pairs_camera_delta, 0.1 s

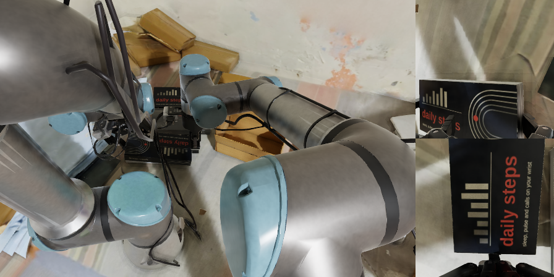R -40 35 899, -2 69 72, -3 -72 69, 1. L -212 17 869, 41 58 71, -91 28 29, 88. Camera 702, 0 -68 -73

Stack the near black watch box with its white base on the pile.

R: position x=-3 y=-3 z=-3 rotation rx=+0.2 ry=-0.4 rz=+0.1 grip=-1 | L: position x=+3 y=-3 z=-2 rotation rx=+0.1 ry=+0.4 rz=-0.2 grip=-1
